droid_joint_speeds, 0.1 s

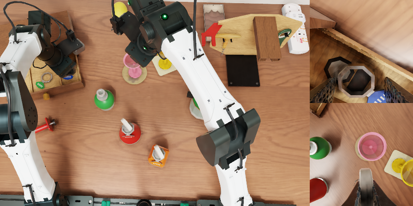R joints 31 126 134 -77 -9 -22, 414 27 219, 22 32 -92, 81 -59 -1, 11. L joints 7 129 99 -53 10 50, 457 288 26, 13 -13 -98, -68 -73 1, 54. Camera 47 -26 869, 32 1 -95, 3 -100 0

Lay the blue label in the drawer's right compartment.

[0.00, 0.00, 0.00, 0.00, 0.00, 0.00, 1.00, 0.00, -0.03, 0.14, -0.16, -0.01, 0.01, 0.43]
